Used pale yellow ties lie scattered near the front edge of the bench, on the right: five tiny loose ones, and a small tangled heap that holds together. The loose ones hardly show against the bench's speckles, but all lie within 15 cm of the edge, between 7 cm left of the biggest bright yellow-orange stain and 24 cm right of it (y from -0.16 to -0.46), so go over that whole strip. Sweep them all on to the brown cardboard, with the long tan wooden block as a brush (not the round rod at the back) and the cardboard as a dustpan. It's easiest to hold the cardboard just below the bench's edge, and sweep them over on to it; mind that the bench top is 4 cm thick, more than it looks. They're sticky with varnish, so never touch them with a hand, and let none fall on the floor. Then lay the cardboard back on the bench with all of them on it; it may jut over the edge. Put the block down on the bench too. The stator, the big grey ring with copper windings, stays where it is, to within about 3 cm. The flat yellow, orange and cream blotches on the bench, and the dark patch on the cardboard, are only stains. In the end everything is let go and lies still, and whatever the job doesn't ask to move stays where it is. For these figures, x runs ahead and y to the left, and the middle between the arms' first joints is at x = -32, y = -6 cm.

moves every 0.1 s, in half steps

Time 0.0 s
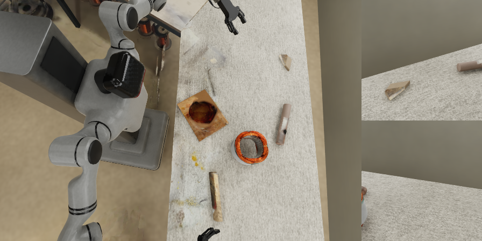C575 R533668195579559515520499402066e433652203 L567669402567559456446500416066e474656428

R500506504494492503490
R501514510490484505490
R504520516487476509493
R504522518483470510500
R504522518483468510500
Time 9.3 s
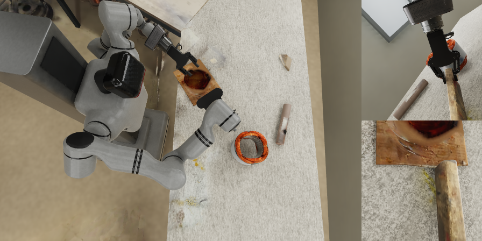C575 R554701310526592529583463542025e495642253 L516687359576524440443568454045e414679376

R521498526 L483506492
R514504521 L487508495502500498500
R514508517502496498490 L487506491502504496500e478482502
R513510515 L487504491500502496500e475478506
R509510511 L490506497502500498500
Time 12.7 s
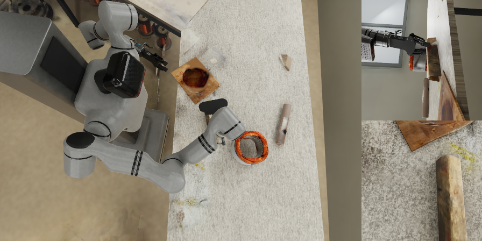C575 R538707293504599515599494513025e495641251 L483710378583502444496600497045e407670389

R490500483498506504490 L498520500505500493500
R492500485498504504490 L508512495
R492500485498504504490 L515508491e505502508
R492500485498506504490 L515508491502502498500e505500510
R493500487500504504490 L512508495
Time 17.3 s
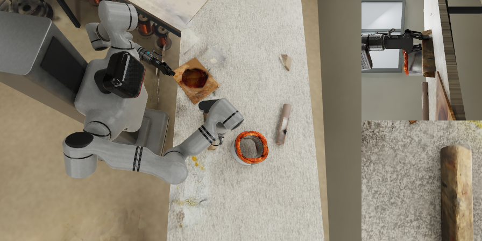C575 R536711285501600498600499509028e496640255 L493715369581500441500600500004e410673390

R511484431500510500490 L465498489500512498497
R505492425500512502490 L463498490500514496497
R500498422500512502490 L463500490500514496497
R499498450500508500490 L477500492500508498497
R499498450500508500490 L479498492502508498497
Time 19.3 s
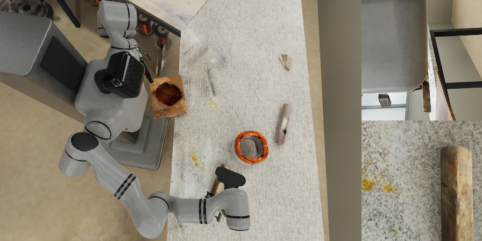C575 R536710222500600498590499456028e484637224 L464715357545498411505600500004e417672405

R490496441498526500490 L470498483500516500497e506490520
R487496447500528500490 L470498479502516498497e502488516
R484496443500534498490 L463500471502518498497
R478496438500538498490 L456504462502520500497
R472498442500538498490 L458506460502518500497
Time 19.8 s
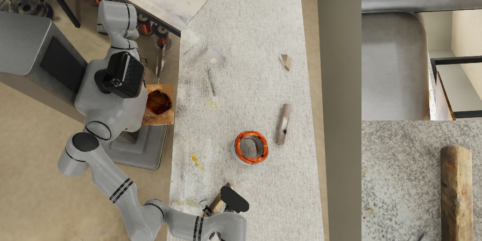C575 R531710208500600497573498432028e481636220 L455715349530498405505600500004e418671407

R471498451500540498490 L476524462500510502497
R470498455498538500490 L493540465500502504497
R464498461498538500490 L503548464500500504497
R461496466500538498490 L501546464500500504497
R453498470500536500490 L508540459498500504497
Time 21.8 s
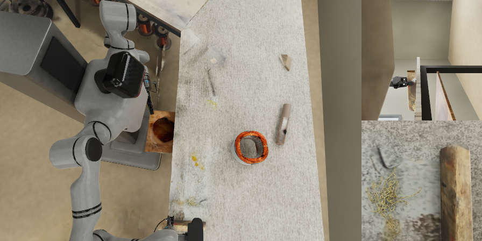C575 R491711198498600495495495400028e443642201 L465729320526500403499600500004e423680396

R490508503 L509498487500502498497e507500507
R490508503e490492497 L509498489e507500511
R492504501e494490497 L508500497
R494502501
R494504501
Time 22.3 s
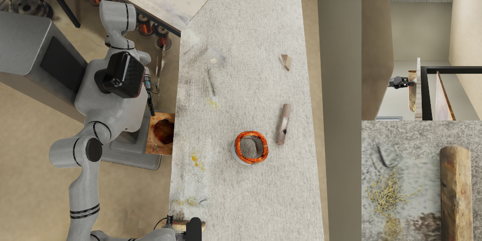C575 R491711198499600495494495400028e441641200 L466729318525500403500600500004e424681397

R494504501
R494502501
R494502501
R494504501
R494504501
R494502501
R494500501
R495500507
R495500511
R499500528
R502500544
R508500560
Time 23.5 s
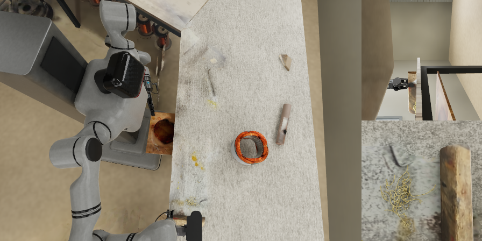C575 R491711204498600495493495400028e442642201 L466729318525500403500600500004e424681397

R510500565e524496504
R511500569e528492503
R500500500500500500490
R500500500500500500490
R492500477496510502490
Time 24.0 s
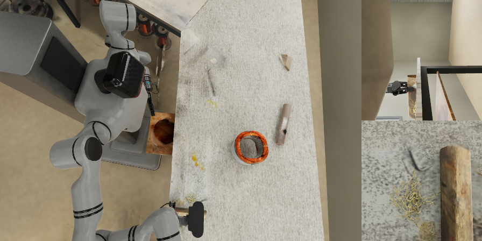C575 R492711210499600494491494401028e445641201 L466729318525500403500600500004e424681397

R493498493
R495498494
R495498494
R496500496
R496500496
R496498496
R496496496
R498498502
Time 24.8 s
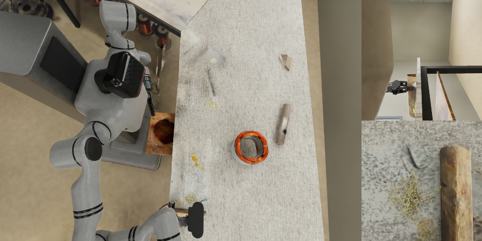C575 R491711210498600494491494401028e445641201 L466729318525500403500600500004e424681397

R501498510
R505498530
R508500545
R514500559e529496505
R514500565e535492507
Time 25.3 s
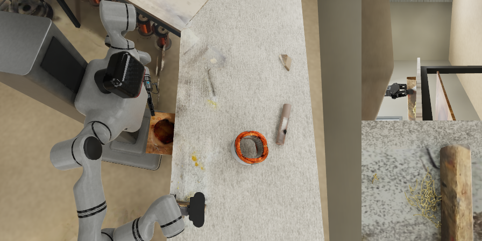C575 R492711218497600493490493401028e450641202 L466729318525500403500600500004e424681397

R515498571
R515500573
R515500571502494500490
R515500571502494500490
R513500573e550492521
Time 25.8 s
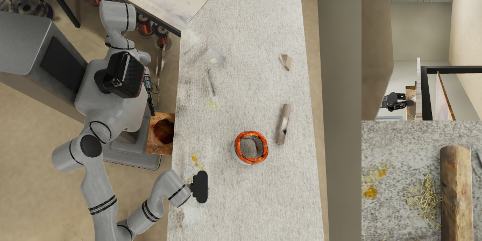C575 R495711235497600493491493401028e461642207 L466729318525500403500600500004e424681397

R513500573e550488523
R513500575502492498490
R513500577502492498490
R511500573502482500490
R511500573502474500490
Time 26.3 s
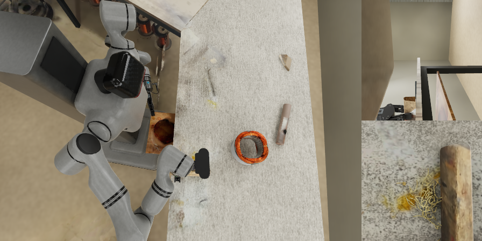C575 R498711252498600493499493400028e473641214 L466729318525500403500600500004e424681397

R509500569502468500490e546486536
R508500566502464500490e541482534
R505500556504460502490
R505500548502460502490
R503500536502462500490
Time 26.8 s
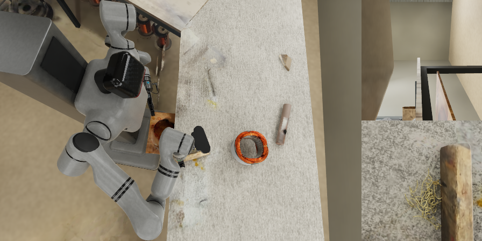C575 R500711264499600493531494405028e482639222 L466729318525500403500600500004e424681397

R501500532502462500490
R500500524500464500490
R500500522500462500490
R498500520502462500490
R496500520502462500490
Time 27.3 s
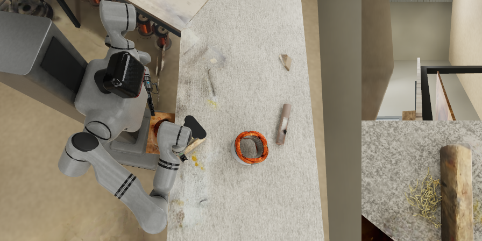C575 R500711269501600493561494421028e484639225 L466729318525500403500600500004e424681397

R494500521502462500490
R494500521502462500490
R494500519502462500490
R492500519500462500490
R490500517500462500490
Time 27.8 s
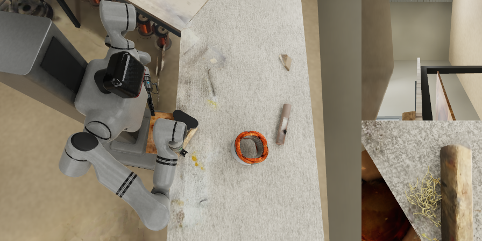C575 R498711273504600494584494447028e486639227 L466729318525500403500600500004e424681397

R490500517502460502490
R489500515502462502490
R487500515502464500490
R491500511500478500490
R491500511500478500490
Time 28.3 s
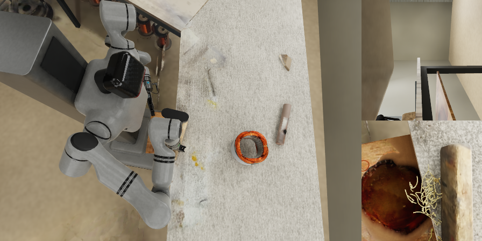C575 R496711275505600496596494473028e486638228 L466729318525500403500600500004e424681397

R489500511500468500490
R491500509502478500490
R493500507502482502490
R493500507502480502490
R495500507500488500490
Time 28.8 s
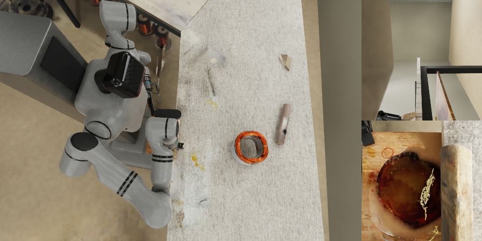C575 R494712276505600497600495492028e486638228 L467729318525500403500600500004e424681397

R498500504
hold
hold
hold
R506488503 L484500520
R512478501 L470500539
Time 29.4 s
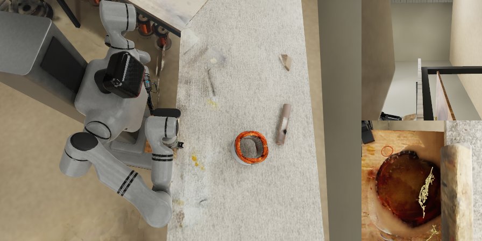C575 R494710277505600497600495494028e487638228 L464728320525499403501600500004e424680398

R519472490 L461502554502496502497
R522472480 L459500556
R521482468500502502490 L455500559
R518492462 L459500558500498502497
R514500456 L471482557500498500497
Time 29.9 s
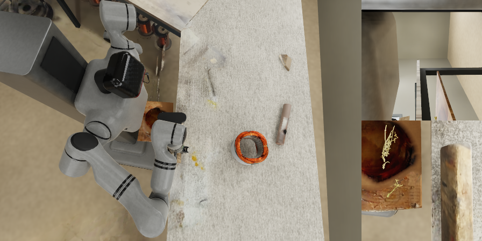C575 R499706271504600497600496495028e484634224 L454728334527500404500600500004e423677403

R512500459 L485464554500498496497
R514500458500504502490 L495452553499498494497
R516500458 L501448548
R516500458502502502490 L504456538500500496497
R514498458 L505464530
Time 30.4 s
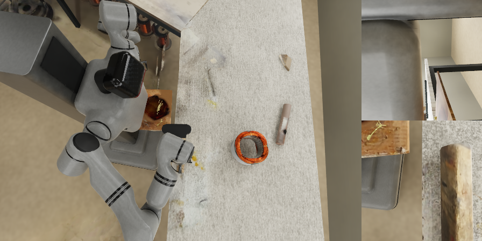C575 R502706260503600497600497495028e478634217 L454716345527498404505600499004e419670409

R514498458500504502490 L530476515500498500497
R514500460 L553486507502496500497
R514500460 L566496498502494500497
R514500458500502502490 L570498495500494500497
R514502460 L572498493500494500497
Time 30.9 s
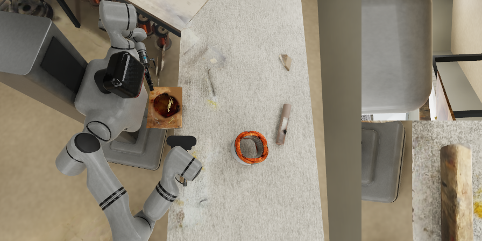C575 R505707250501600497600499495028e473633213 L468714346531499405504600500004e420670411

R513504467 L569498491500494502497
R508502479 L544500494e507512491
R505506489 L536500495500496502497e505512489
R503508494 L535500493
R501510494 L538500494500496502497
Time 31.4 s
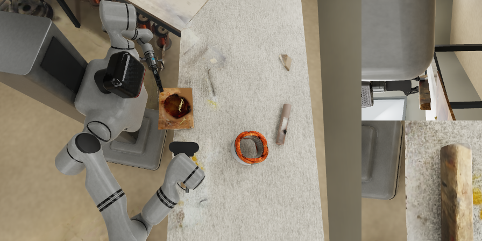C575 R507708246501600497600499494028e471633211 L479714345534500406501600500004e422672410

R502510496502502502490 L532500495
R502510500 L526502496
R500508500 L522502498
R500508502 L518502500498498502497
R500508500 L518504500
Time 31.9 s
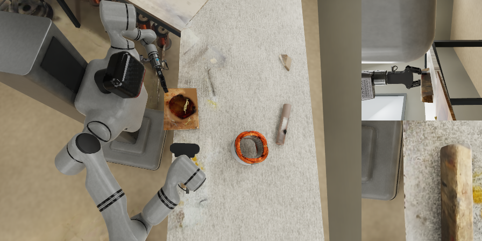C575 R507710246500600498600500493028e471635211 L485714344535500406500600500004e425673410

R500508502 L518504498
R500506500 L518504498
R500504502 L512504501
L508502501
hold
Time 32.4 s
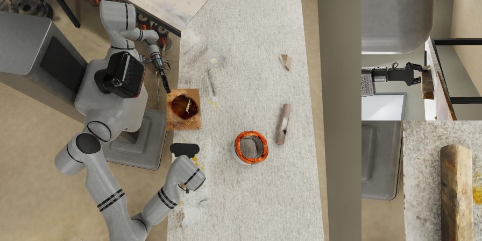C575 R507711246500600498600500493028e471635211 L487715344535500406500600500004e427674410

hold
hold
R500502500500500500523 L502500500500498500532
R500500500500500500523 L502500500500498500532
R500500500500500500520 L500500500500498500524
R500500500500500500505 L500500500500500500506
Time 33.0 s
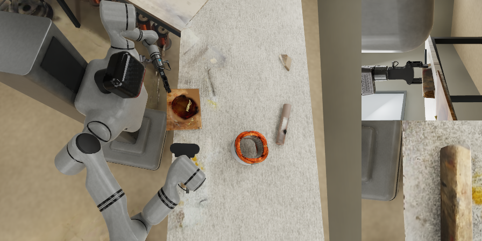C575 R507711246500600498600500493049e471635211 L487715344536500407500600500034e426674410

hold
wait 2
R500476500 L497500506
R500454500 L493500515
R498438502510500499500 L492500523
R490438505522500498500 L491498527
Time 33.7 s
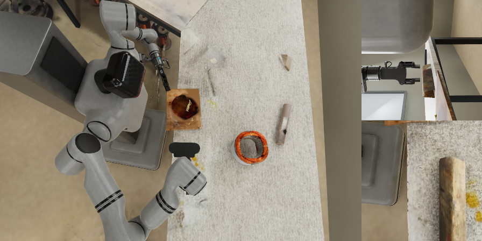C575 R507702248501600504600500495050e469631210 L486714347536500407500600499034e427674411

R484454502528502499500 L487498533
R482470502532502499500 L486498540
R484476504532504499500 L486498540
R484480504526504499500 L489498533
R488486503520502500500 L490498525
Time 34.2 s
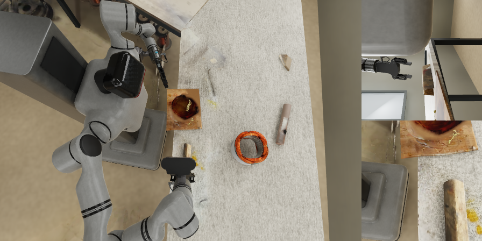C575 R503694249502596529600500494050e457632203 L483714356536500407500600500034e429672414

R490488503518502500500 L494498521
R492486503518502498500 L494498517
R492486503518502498500 L495498515
R492490501514502501500 L495500515
R492490503514502501500 L495500515
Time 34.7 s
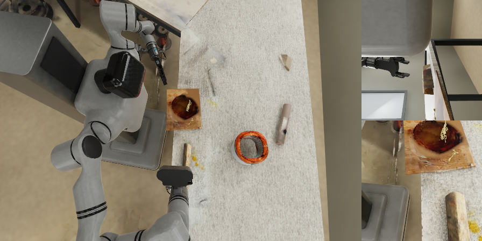C575 R501691250503590543600500493050e452634201 L481714360536500407500600500034e430672415

R490488505516500500500 L495498515
R490492503512500501500 L497498512
R494498501 L499500506
hold
hold
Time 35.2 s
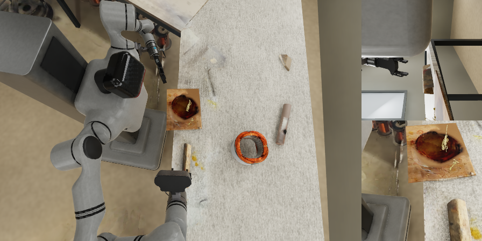C575 R500690251503587549600500493050e449635201 L481714361536500407500600500034e431672416

hold
hold
hold
hold
hold
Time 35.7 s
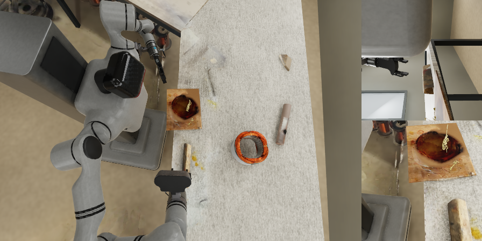C575 R500690251503587549600500493050e449635201 L481714361536500407500600500034e431672416

hold
hold
hold
hold
hold
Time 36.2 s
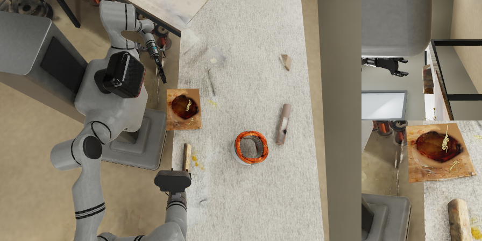C575 R500690251503587549600500493050e449635201 L481714361536500407500600500034e431672416

done
